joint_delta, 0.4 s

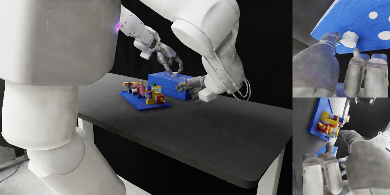R joints 34 -56 35 74 -73 27 25, 371 -197 91, -35 87 -35, -85 -14 50, 24, tips -41 -83 195, -38 -113 194, -19 -80 97, 0 -82 92, 20 -87 81. L joints 96 0 -59 44 -39 -9 6, 589 -25 104, -5 -34 -94, 99 -13 0, 45, tips -47 74 198, -45 128 199, -17 78 100, 1 80 93, 21 82 84. Camera -416 -699 347, 73 62 -30, 65 -76 0

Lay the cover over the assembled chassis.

R500500500500500500500502t500499500i500501500m500500500l500500500 L482506502482497499499494t501502499i500499500r500500500
